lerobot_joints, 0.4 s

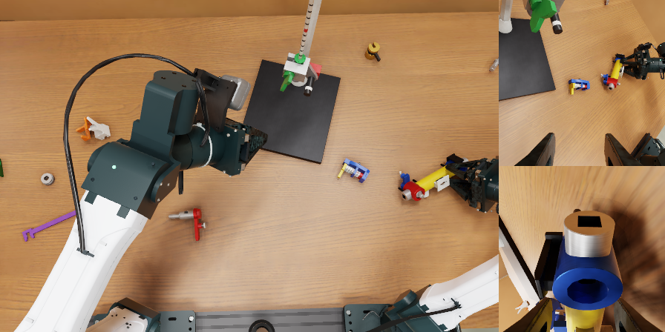R joints -50 122 70 -49 -50 0, 302 -417 36, 52 58 -63, -59 -30 -75, 43. L joints -26 76 79 -48 28 -12, 287 26 322, 36 -70 -61, -53 -70 49, 34. Camera 34 43 928, 32 -1 -95, -3 -100 0
{"right_j1.pos": -49.9, "right_j2.pos": 121.5, "right_j3.pos": 69.5, "right_j4.pos": -49.2, "right_j5.pos": -49.6, "right_j6.pos": -0.4, "right_grip.pos": 46, "left_j1.pos": -25.6, "left_j2.pos": 75.8, "left_j3.pos": 79.5, "left_j4.pos": -48.3, "left_j5.pos": 28.5, "left_j6.pos": -12.4, "left_grip.pos": 36}

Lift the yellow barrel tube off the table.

{"right_j1.pos": -48.6, "right_j2.pos": 122.0, "right_j3.pos": 68.0, "right_j4.pos": -46.3, "right_j5.pos": -49.9, "right_j6.pos": 2.1, "right_grip.pos": 45, "left_j1.pos": -25.6, "left_j2.pos": 75.8, "left_j3.pos": 79.5, "left_j4.pos": -48.3, "left_j5.pos": 28.5, "left_j6.pos": -12.4, "left_grip.pos": 37}
